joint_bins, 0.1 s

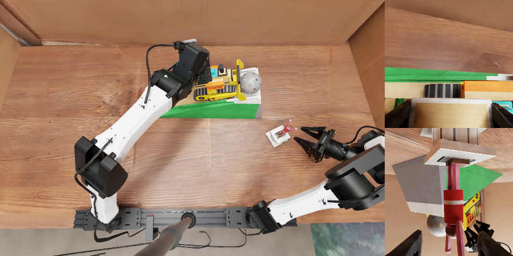R joints -58 123 82 -91 -61 46, 279 -419 117, 58 72 -38, -77 64 2, 42. L joints -37 118 110 -37 -13 -36, 478 -53 224, 69 -24 -68, -3 -95 30, 63. Camera 53 -33 850, 33 0 -95, -1 -100 0

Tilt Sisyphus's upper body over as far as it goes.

128 128 128 128 128 128 127 128 128 128 128 128 128 63
